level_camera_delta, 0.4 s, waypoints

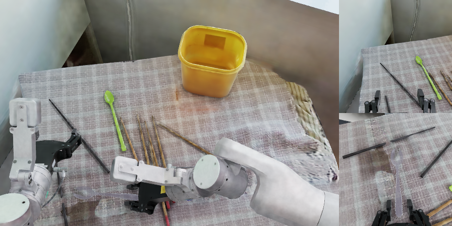R -81 826 206, -68 73 6, 8 -1 100, 29. L -233 707 298, -3 58 81, 100 3 1, 70. Camera 853, 0 90 44, 100 0 0

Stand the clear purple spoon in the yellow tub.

R499509500500501501499
